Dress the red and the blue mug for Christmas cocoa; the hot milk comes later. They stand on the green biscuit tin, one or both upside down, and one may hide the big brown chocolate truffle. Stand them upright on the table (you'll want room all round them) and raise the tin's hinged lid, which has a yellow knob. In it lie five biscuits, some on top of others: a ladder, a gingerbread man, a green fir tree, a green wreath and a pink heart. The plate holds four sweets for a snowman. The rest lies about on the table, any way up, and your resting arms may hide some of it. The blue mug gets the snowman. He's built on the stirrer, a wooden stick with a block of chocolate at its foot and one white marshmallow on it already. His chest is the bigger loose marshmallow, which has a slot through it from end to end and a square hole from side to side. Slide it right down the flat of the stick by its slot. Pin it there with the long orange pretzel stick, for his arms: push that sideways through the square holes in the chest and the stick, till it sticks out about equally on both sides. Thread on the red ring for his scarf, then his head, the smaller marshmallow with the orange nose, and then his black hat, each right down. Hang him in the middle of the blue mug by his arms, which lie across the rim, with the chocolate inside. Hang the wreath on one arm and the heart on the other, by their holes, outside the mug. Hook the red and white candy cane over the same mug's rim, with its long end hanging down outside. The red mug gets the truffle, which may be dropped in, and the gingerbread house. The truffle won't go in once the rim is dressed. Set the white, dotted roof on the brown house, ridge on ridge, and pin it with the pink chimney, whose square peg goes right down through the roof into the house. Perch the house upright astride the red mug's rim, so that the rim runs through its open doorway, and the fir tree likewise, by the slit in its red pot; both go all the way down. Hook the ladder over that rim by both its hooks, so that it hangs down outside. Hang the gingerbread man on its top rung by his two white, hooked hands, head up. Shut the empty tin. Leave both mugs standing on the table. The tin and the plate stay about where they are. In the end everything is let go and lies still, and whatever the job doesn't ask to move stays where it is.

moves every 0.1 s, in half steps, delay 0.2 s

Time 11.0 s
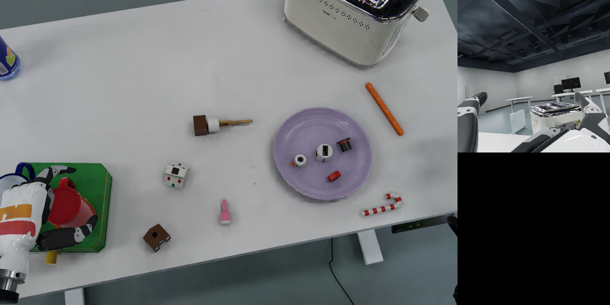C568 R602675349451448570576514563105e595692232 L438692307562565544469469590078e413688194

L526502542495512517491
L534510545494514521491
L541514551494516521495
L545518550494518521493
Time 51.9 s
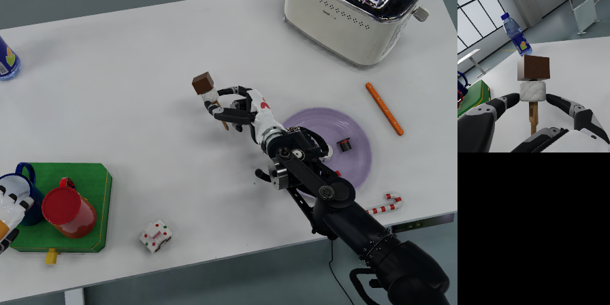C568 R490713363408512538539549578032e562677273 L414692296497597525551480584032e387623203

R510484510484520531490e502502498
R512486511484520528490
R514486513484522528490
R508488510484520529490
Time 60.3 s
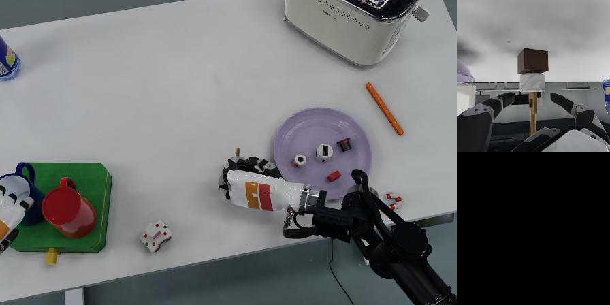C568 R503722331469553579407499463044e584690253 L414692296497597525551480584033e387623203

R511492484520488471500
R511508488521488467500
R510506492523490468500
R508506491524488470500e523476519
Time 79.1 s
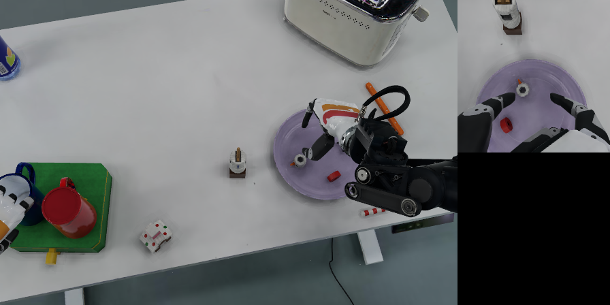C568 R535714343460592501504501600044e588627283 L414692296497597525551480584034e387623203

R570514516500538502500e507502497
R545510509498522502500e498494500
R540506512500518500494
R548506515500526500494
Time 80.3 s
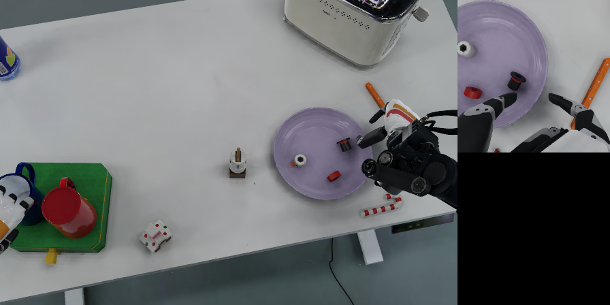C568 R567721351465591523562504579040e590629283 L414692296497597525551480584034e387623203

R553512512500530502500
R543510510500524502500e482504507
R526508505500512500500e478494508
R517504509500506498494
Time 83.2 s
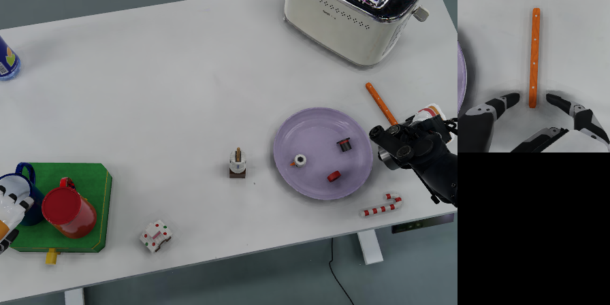C568 R587732358475590535587505548033e579638287 L414692296497597525551480584034e387623203

R497512506501500496489
R497514506
R500514500
R500510500498500500493
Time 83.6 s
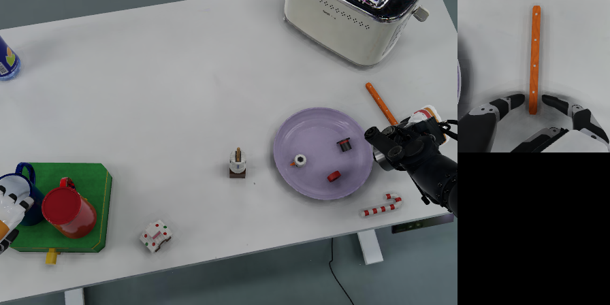C568 R586735359475590535588505548021e575641287 L414692296497597525551480584034e387623203

R498508500498500500493
R498508500500500500486
R500506500500500500489
R500506498e485500501
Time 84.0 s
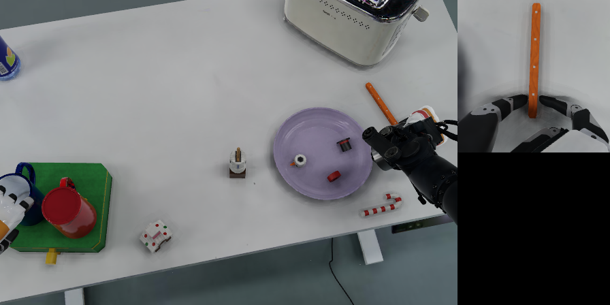C568 R586736359476590535588505548012e574643287 L414692296497597525551480584034e387623203

R498506498e485498501
R499504496
R499504496
R499506496
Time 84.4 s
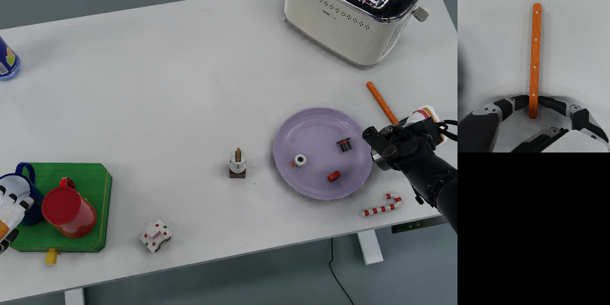C568 R586736360476590536588505548009e573643287 L414692296497597525551480584034e387623203

R499504496
R499504496
R499504496
R499504496
R499504496
R499504496
R499504496
R499504496
R499504496
R499504496
R499482496
R499458496
R494444499500494500496 L528498514495498493500
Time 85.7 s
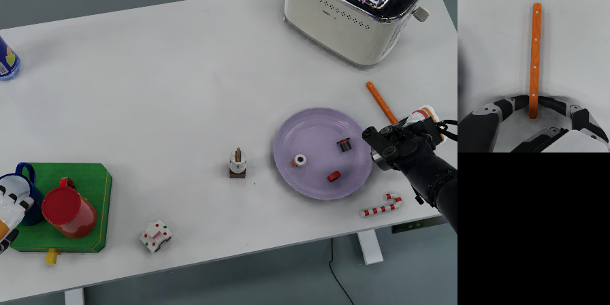C568 R585736359475590535587505548009e573642287 L414692296497597525551480584034e387623203

R485440501504488499496 L554496525491494484500
R480446496504484499496 L573492533492494480500
R490462500504490501496 L549496522494498489500
R486470497502486500496 L551500520494498489500
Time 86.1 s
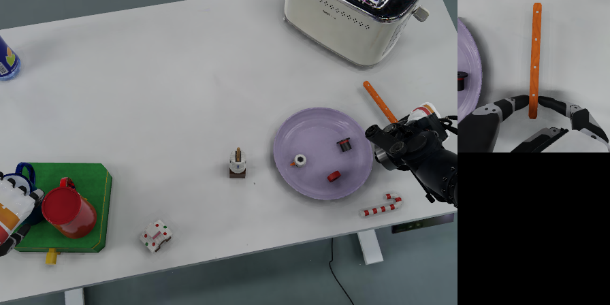C568 R582728356473591532584506553009e574632287 L420691299503598521546480587034e387624206

R475474491502480498496e491462496 L560502528493494482500
R466470487502476498496e489458494 L573502531492494480500
R464474487502474498496 L573506531491494482506
R464476487504474501496 L573508531491494482506
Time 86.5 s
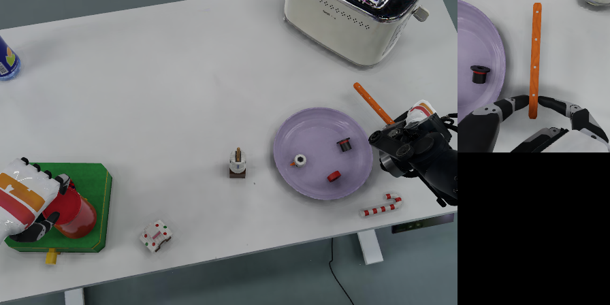C568 R578724354469591529578506563009e575625286 L430691304513598517540480589034e388626214

R470480486502476500496 L572510528491496482500e511532549
R470480486502476500496 L570512528491496482506e513536549
R466482487504476501496 L567526523487492481506
R468484488502478500496e489480496 L564520525489494484505
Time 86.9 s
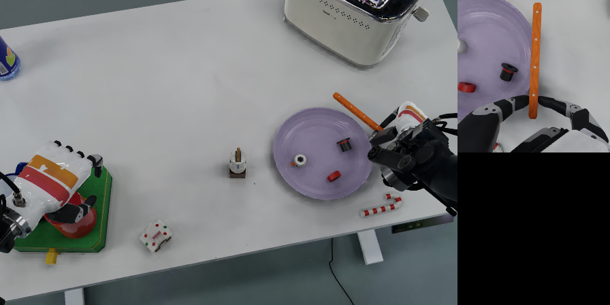C568 R570721350464591522564507576009e575620285 L444691311525596513532479592035e390630224

R468486488502476498496e487480495 L568516526491496482506
R464488487502474498496 L570516528491494482506
R466490485502476500496 L566518525491494482505
R468490488502476500496 L566518525491494482500
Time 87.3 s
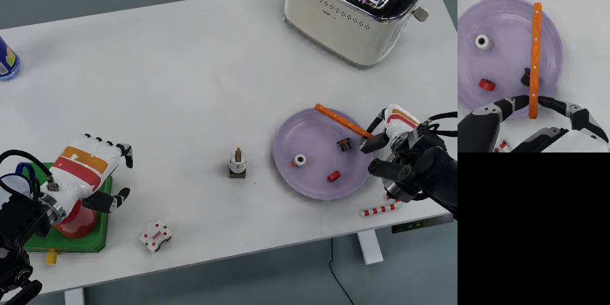C568 R563719346461591516550507586009e573616284 L456695316536593508525483595038e394636233

R468492488504476499496 L568520528491494482500
R468492488504478499496 L572522528491494482500e537550542
R479494494502486500496 L549516518494496489500e526538525
R477494493502484500496 L547526511490496488506
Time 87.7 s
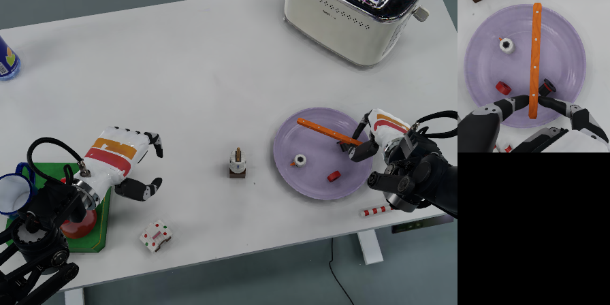C568 R556719342459591509535506593009e573614284 L468698322548588505517485597039e400642242

R470498488502476500496 L555524521491494484506
R466498485502476500496 L564522525491494482505
R468502488502478498496 L565526523491494482506
R468504488502476498496 L564528525493494482506
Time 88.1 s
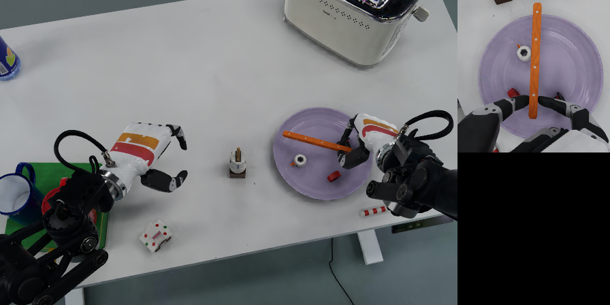C568 R550719338457590503522507597009e572614284 L478702326556583502512489599042e406649248

R471504490502478500496 L561528520493496484505
R479506492502484500496 L550522514492498488500
R480504496502490500496 L538520512496498491500
R480500500502492498496 L529520508497498493500e527530505
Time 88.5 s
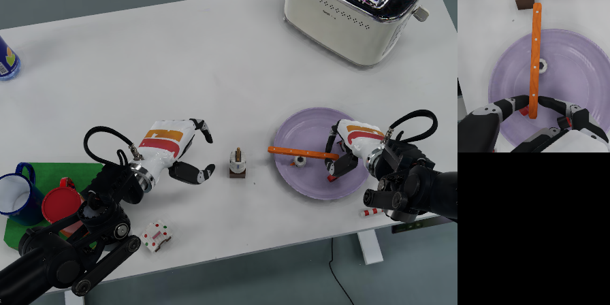C568 R544720335457590497507506600009e570615284 L489707331564576501507493600044e415656253

R479498502502494500496e479500502 L524520505497498495500
R483498505502494500496 L520520502497498495500
R487496506504494499496 L516514503
R489496506 L514510503
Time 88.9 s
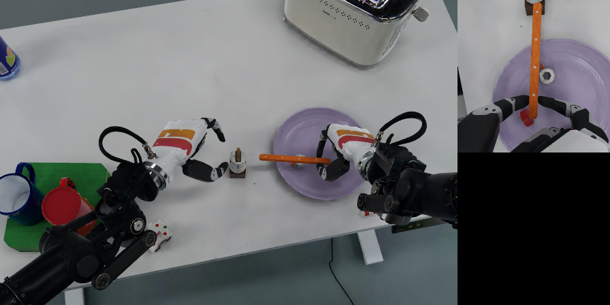C568 R540722333457590494502507600009e567615285 L494710333568574501505495600044e420661254

R491496504 L512508502498500498500
R491496504502496500496 L512508502
R491496502 L510508502498500498500
R489496504 L510508502
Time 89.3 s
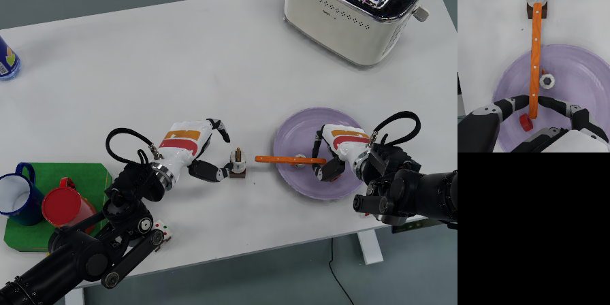C568 R538722333458591494500506600009e566616285 L496712334569573501504496600044e422663254

R491496504 L508506502
R497496506 L504502499
R499496506
R499496506
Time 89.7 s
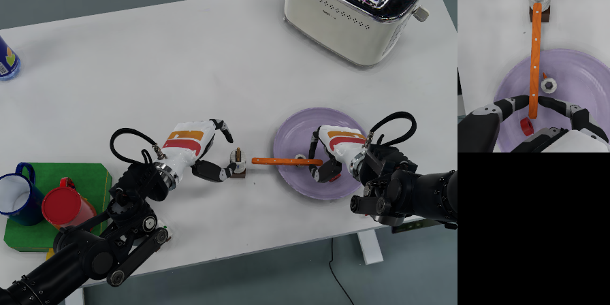C568 R537722333458591494498506600009e565616285 L497714334569572500504496600044e424663255

R501496506
R501496506
R499496506
R499496504
R499498504
hold
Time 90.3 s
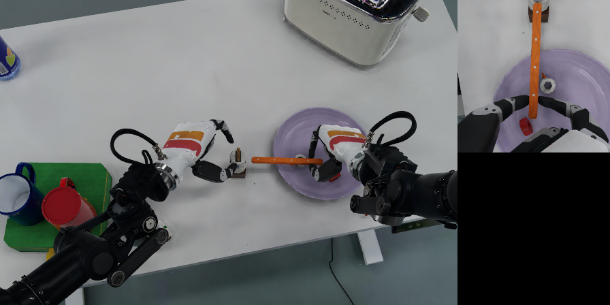C568 R537722333458591494498506600009e565616285 L498714334569572500504496600044e424664255

hold
hold
hold
L506512501500498498500
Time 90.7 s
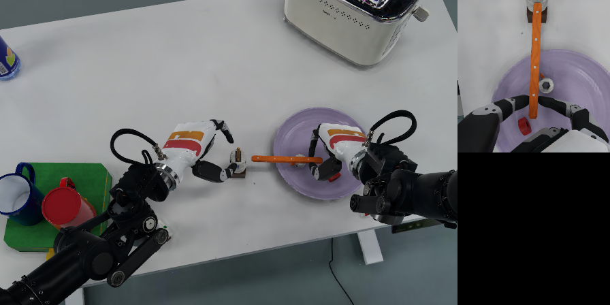C568 R537722334458591495498505600009e565616285 L498714334569572500504496600044e424664255

L512522502
L514526501
L515522499
L510518500
L508510500
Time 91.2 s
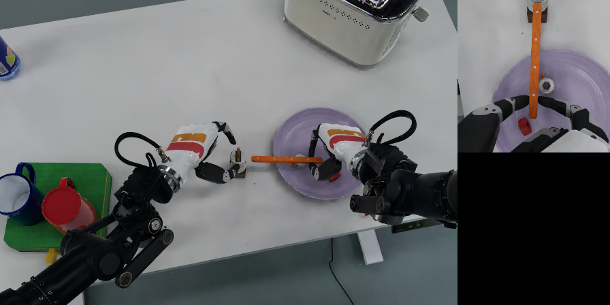C568 R537722334458591495498505600009e565616285 L499717335570571501503496600044e426666255

L506508499500500500495
L506510499500500500495
L506512499500500502495
L508512500
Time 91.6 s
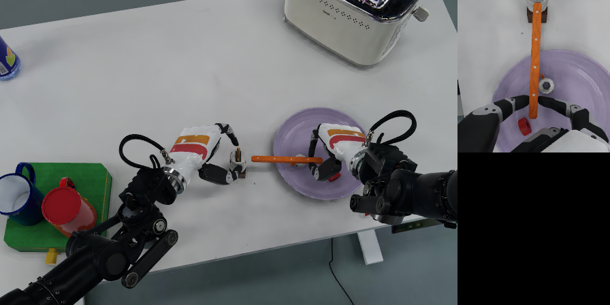C568 R537722334458591495498505600009e565616285 L500719335570571501502496600044e428667255

L506510499
L504506499500502500495
L502502498500502500495
L502502498500500500494
